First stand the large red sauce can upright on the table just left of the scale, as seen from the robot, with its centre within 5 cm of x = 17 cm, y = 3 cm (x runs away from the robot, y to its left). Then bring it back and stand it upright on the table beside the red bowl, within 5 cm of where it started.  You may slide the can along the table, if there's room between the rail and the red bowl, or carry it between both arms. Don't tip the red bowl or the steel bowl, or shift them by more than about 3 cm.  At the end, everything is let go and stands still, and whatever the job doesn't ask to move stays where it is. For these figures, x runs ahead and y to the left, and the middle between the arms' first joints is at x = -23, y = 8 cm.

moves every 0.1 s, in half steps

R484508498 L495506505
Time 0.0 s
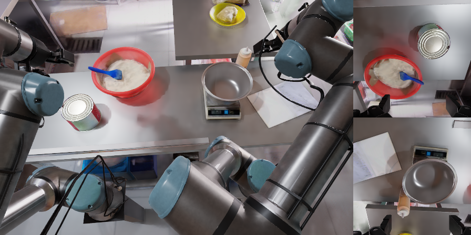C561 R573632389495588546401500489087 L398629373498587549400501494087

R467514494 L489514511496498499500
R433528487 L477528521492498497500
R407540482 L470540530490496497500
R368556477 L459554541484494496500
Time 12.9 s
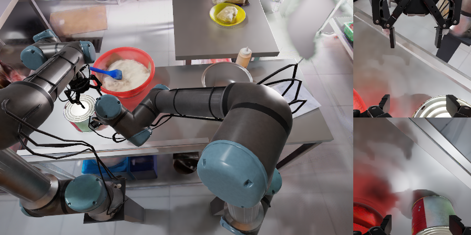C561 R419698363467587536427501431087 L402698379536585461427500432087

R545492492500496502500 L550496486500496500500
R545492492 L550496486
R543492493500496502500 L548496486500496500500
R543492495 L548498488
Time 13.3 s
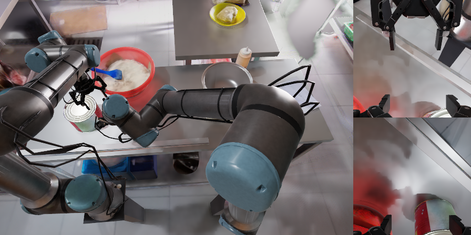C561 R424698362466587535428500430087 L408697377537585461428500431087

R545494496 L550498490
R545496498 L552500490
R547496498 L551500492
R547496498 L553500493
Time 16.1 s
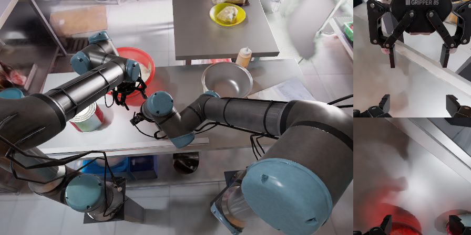C561 R458700368468587538424500435087 L451699377534585459423500436087

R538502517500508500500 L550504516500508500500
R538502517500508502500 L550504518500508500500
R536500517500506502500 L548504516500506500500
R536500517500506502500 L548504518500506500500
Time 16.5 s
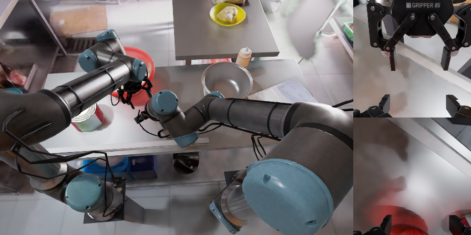C561 R463700370469587539422500438087 L456699379533585458421500438087

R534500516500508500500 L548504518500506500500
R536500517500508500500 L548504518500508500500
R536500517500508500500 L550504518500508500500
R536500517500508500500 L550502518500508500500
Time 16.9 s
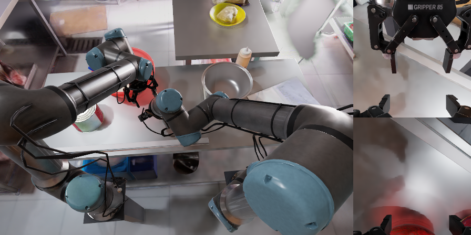C561 R467700372471587539420500440087 L462700381531585457419500441087

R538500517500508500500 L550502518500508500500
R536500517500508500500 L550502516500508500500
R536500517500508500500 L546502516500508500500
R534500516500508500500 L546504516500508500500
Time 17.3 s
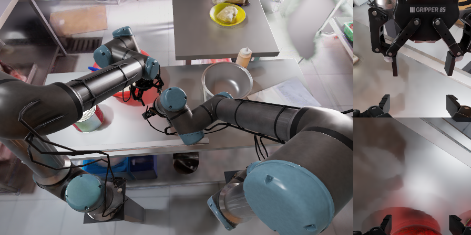C561 R471700375472587540418500443087 L468700382530585456417500444087

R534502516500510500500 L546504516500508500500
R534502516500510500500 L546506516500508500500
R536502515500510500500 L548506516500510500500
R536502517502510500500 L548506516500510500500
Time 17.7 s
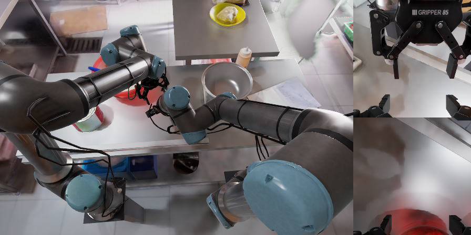C561 R475701377474587541416500446087 L473700384528585455415500447087

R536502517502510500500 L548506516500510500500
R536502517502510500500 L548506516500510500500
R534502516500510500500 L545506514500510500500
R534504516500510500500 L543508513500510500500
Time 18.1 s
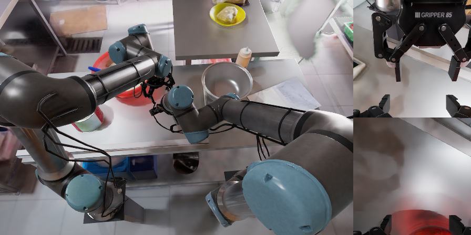C561 R479701378475587542414500449087 L478701385527585454414500450087

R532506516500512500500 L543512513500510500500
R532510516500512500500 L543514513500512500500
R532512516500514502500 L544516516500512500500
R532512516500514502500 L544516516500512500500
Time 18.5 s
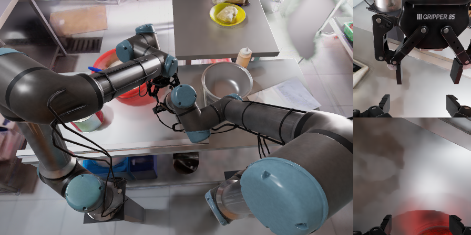C561 R483702381477587543412500453087 L483702387525585453411500454087

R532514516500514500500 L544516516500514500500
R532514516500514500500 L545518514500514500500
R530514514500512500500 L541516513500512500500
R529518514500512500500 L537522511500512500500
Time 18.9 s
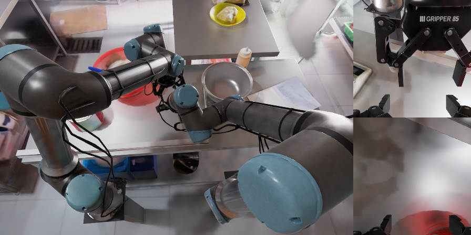C561 R487704383479587545409500459087 L489704388522585451409500459087

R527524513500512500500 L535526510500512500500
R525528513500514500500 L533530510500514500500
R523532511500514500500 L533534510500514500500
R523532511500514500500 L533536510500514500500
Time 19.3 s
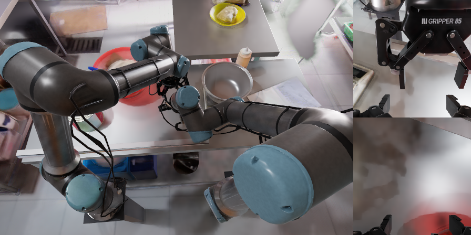C561 R489706384481587545407499463087 L493706389520585450407500463087

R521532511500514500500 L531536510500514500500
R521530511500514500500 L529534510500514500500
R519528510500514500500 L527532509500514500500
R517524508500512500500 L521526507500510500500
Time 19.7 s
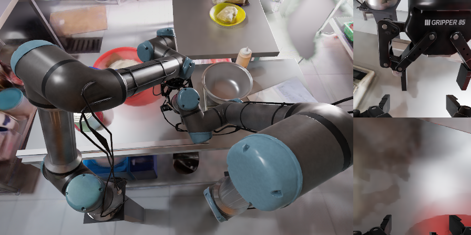C561 R492711386484587546405499469087 L497710390517584449405500469087

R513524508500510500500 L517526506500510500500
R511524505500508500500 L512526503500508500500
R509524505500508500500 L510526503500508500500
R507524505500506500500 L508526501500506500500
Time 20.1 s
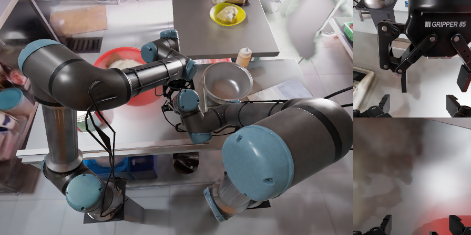C561 R493713387486587547404499473087 L498713390515584448404500473087

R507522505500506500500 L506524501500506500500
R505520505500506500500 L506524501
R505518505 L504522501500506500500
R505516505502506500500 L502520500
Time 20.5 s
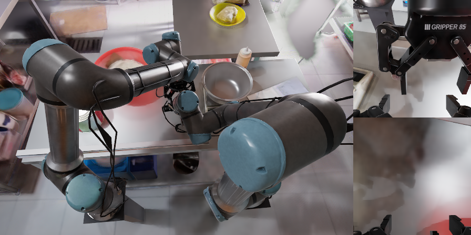C561 R494716388487587547403499475087 L499716390514584448403500475087

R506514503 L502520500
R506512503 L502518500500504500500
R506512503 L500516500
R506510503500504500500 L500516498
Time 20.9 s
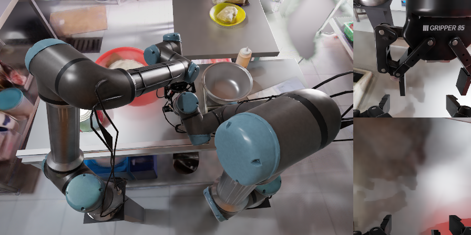C561 R494718388488587548403499476087 L499717390513584448403500476087

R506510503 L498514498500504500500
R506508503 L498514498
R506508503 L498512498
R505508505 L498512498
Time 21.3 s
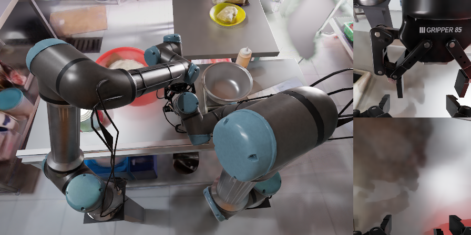C561 R495719389488587548403499477087 L499718389512584448403500478087

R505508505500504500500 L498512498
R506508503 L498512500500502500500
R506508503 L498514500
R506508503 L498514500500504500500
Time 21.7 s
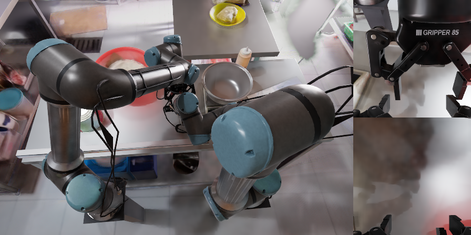C561 R495720389489587548402499478087 L499719389512584448402500478087

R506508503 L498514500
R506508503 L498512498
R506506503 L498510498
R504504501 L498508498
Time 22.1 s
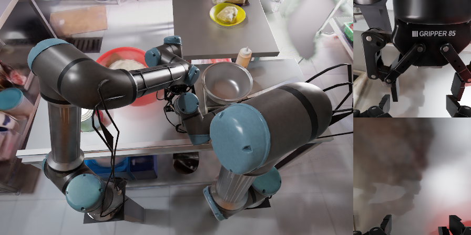C561 R496720390489587548402499479087 L499720389512584448402501479087

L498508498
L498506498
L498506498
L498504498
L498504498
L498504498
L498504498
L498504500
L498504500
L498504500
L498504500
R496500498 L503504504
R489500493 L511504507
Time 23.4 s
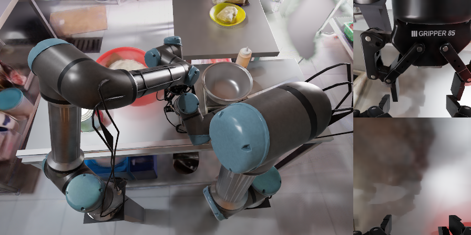C561 R496721390489587548402499479087 L499721389511585448402501480087

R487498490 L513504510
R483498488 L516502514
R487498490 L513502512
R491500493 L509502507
